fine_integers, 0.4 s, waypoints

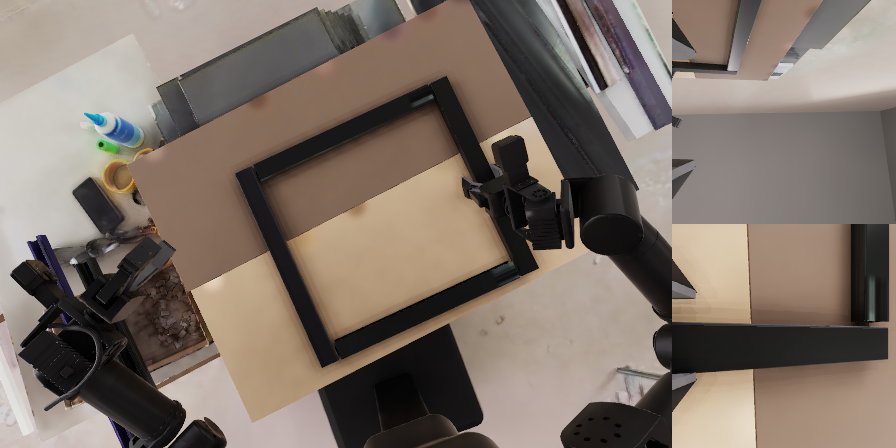R 424 -328 41, 50 3 -86, 7 -100 1, 55. L 487 243 283, 50 -85 -15, 0 -17 99, 73. Camera 396 -24 919, 5 1 -100, -35 -94 -3
42408,-32803,4131,-30188,-1127,-8154,5520,48696,24291,28295,16990,3838,4570,7338

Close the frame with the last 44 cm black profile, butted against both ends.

42304,-31617,4180,-30153,-1159,-8162,5652,48694,24285,28299,16982,3854,4583,7362
